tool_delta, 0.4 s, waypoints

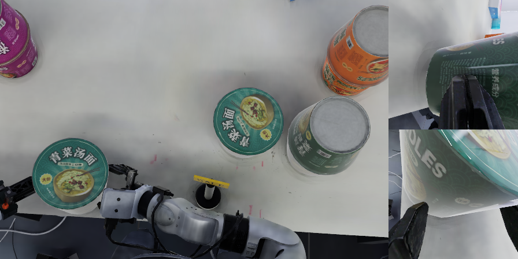R -172 917 140, -81 45 38, 21 -37 90, 69. L -297 914 150, 74 41 53, 35 -91 21, 0. Camera 993, 0 96 27, 100 0 0

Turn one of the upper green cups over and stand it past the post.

R528488509501512491499 L490488500498503494500
